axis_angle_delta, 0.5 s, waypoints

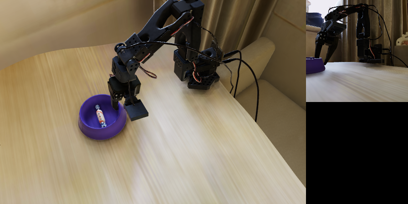R 214 22 29, 20 3 -98, -98 2 -20, 16. Camera 274 359 553, -22 -50 -83, -91 41 0

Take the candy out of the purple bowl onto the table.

position: -0.3 0.0 1.9; rotation: 0.08 -1.00 -0.01 4.1; gripper: 3.3
